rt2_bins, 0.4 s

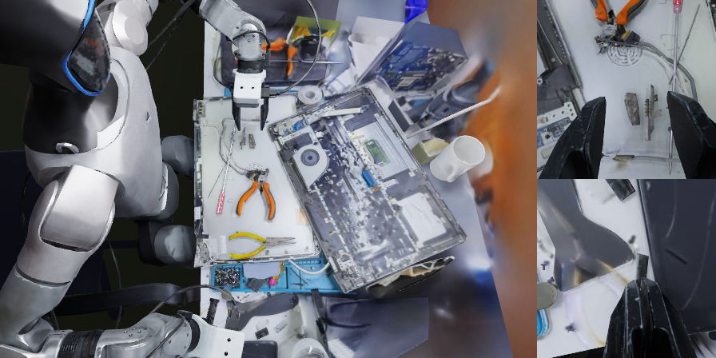R 131 -309 15, 39 -9 -92, -23 -97 0, 0. L 201 88 81, -5 -67 -74, -100 8 0, 39. Camera 222 -244 712, 2 32 -95, 100 -5 0

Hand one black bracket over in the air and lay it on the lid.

0 124 129 127 128 129 128 255 128 128 128 128 128 128 137
